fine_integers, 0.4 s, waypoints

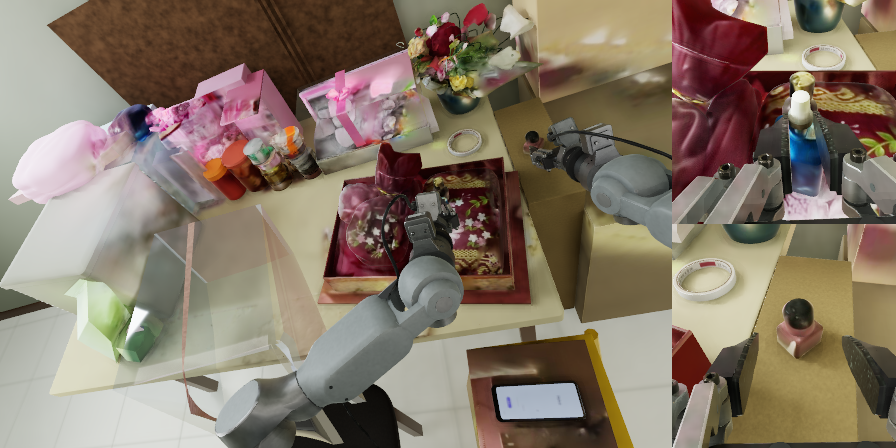R 818 -222 89, 85 15 -50, 17 -99 0, 58. L 694 29 151, 88 -7 -47, -8 -100 0, 15. Camera 147 -38 862, 59 32 -75, -2 -92 -40
81804,-22218,8916,-26426,-2298,-15205,5777,69447,2931,15119,26598,-1037,15915,1534

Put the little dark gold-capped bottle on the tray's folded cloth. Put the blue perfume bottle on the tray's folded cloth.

82441,-22208,8454,-26428,-2293,-15201,5766,69445,2685,15014,26557,-1070,15955,4050
